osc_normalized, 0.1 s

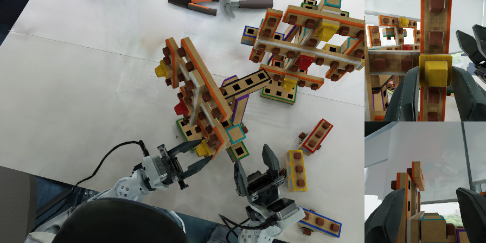R 239 -127 220, 50 45 74, 67 -74 0, 55. L 242 -38 181, 58 -74 35, -77 -64 -7, 31. Camera 90 -33 687, 37 9 -92, 24 -97 0

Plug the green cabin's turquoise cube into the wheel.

[0.001, -0.001, -0.002, 0.000, 0.000, 0.000, -0.36, 0.007, 0.009, -0.042, 0.079, -0.085, 0.003, 1.00]
